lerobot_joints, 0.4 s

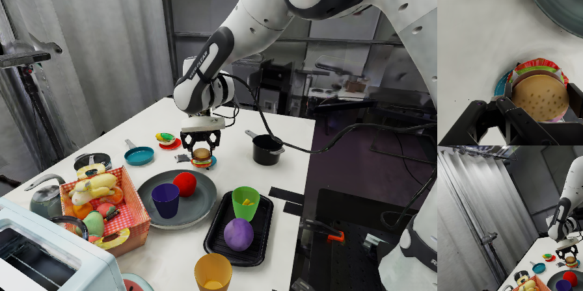R joints -22 42 -2 -99 3 141 34, 601 -271 59, -2 1 -100, 87 49 -1, 64. Camera 250 404 563, 33 -79 -52, -92 -39 0
{"j1.pos": -21.9, "j2.pos": 42.2, "j3.pos": -2.5, "j4.pos": -99.0, "j5.pos": 3.4, "j6.pos": 141.2, "j7.pos": 34.5, "grip.pos": 72}

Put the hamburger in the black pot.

{"j1.pos": -21.9, "j2.pos": 42.7, "j3.pos": -2.5, "j4.pos": -97.5, "j5.pos": 3.5, "j6.pos": 141.3, "j7.pos": 34.5, "grip.pos": 23}
